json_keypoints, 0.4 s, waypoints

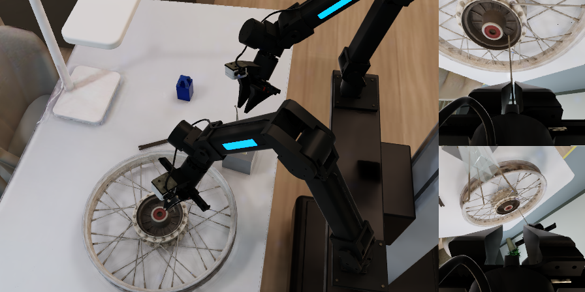R 287 -99 282, 33 66 -68, -61 70 38, 26. L 437 176 212, 47 49 -73, -75 66 -4, 1. Camera 246 607 1218, 8 -52 -85, -99 -15 0
{"right": {"points": [247.4, -178.0, 363.1, 301.2, -115.0, 273.4, 273.5, -83.1, 290.9]}, "left": {"points": [380.9, 116.4, 300.1, 429.6, 182.5, 211.9, 445.3, 168.7, 212.7]}}

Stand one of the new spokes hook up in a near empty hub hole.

{"right": {"points": [214.7, -184.4, 352.4, 276.7, -127.7, 263.6, 238.4, -102.4, 265.0]}, "left": {"points": [384.6, 116.2, 267.8, 432.4, 191.0, 186.4, 447.7, 178.1, 186.0]}}
